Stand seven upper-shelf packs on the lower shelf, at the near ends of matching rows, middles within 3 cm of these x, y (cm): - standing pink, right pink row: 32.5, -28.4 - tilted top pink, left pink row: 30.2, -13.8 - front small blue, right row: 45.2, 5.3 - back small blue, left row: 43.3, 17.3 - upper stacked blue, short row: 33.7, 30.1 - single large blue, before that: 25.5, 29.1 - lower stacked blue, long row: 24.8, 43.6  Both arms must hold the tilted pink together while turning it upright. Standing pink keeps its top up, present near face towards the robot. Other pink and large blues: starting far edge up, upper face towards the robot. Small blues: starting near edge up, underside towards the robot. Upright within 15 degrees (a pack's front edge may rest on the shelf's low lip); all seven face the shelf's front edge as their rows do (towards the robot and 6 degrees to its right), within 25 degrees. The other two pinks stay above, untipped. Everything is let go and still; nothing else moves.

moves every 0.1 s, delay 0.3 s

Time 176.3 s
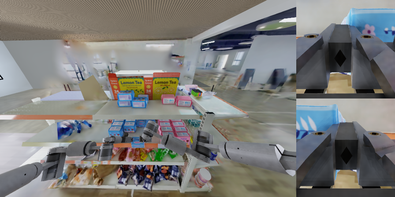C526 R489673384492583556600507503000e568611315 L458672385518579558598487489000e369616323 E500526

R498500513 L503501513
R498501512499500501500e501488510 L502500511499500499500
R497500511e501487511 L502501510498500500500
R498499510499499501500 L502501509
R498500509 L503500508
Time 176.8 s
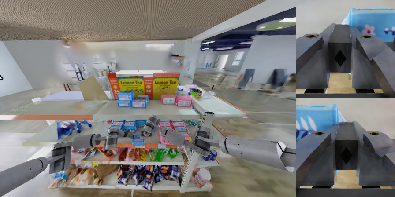C526 R489675390490586550600509504000e568606319 L458674391516584553599487491000e372613327 E500526

R498501507 L502500507
R498500506499500501500 L502500506499501500500
R498500506 L503500506
R498500506 L503500505
R498500505e500491506 L502501504
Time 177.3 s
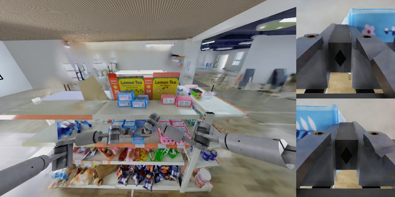C526 R489675395489587548599510504000e568602322 L458674395515585551599488491000e373611329 E500526

R498500504e500491506 L502501504499501499500
R498499505 L503500503
R498499504499500501500 L502500503
R498499503 L502500503
R498499502 L502500502
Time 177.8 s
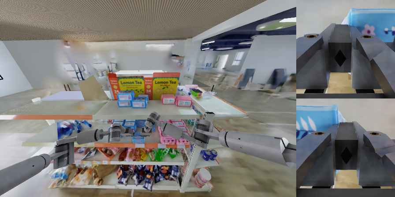C526 R490676398489587548599510504000e568599324 L458675398516585550599487491000e374610330 E500526

R498500502 L502500501
R498500502 L502500502
R498499503 L502500503
R498499503 L502500502
R498499503 L502500502
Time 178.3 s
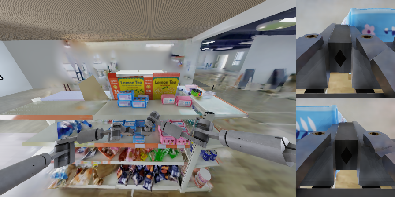C526 R490676399489587547599511504000e567598325 L458675400516585550599487491000e374609330 E500526

R498500503e500493504 L503500502
R498500503e500492504 L502500503
R498499503 L502500503
R498499503 L502500502
R498499501 L502500501
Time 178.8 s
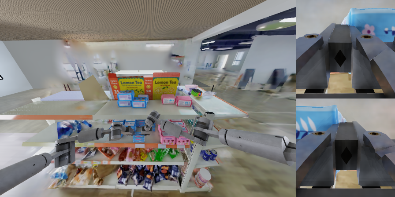C526 R490676401489587547599511504000e567596326 L458675401516585550599487491000e374609331 E500526

R498499500 L502500500
R498499500 L502500499
R498500500 L502500499
R498500500 L502499499
R498499500 L502499499
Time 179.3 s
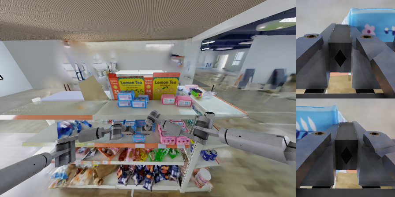C526 R490676402489587547599511504000e567595326 L458675402516585550599487491000e375609331 E500526

R498499500 L502500499
R498499500 L502500500
R498499499 L502500500
L502500499
L503500499
L502500499
L502499499
R498505502500500500500 L503505502500500501500
R499511504500501499500 L503511504499499502500
R499512504500501498500 L503512504500499502500
R498512504 L503512504500499502500
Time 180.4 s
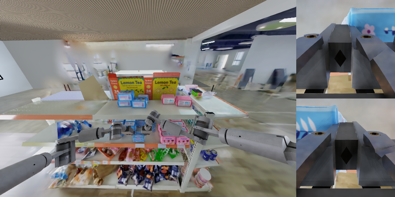C526 R490677402489587547599510504000e566595326 L458676403515585550599488492000e376609331 E500526

R497509502 L503510502
R498507500e494496499 L503507500
R504503500e505500503 L496504499
R510500500 L490501499
R513500500 L487500499
